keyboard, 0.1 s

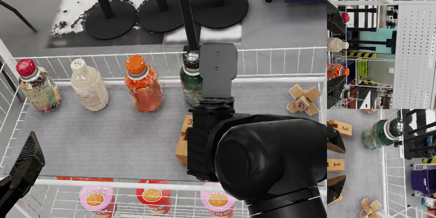R -4 651 441, 11 76 64, 98 1 -18, 42. L -323 490 358, 27 4 96, 96 -7 -27, 74. Camera 733, -16 79 59, 98 19 0

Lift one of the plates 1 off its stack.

R> a2 f7 w1 L> d9 f7 s2 k1 e1 l3 x40
